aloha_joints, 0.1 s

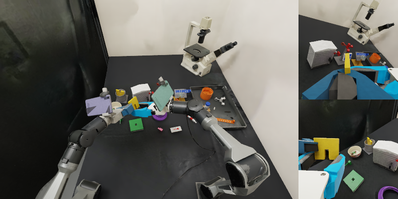R joints 23 82 -67 72 44 69, 342 74 262, 32 86 -40, 84 -45 -30, 67. L joints -14 58 -62 -29 31 136, 344 102 316, 85 -45 -28, -31 -85 42, 33. Camera -112 -6 858, 66 1 -75, 1 -100 -1
[-0.238, 1.018, -1.074, -0.509, 0.539, 2.379, 0.22, 0.394, 1.439, -1.173, 1.265, 0.765, 1.198, 0.44]

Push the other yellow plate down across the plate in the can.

[-0.251, 1.015, -1.050, -0.503, 0.496, 2.380, 0.22, 0.394, 1.439, -1.173, 1.265, 0.765, 1.198, 0.37]
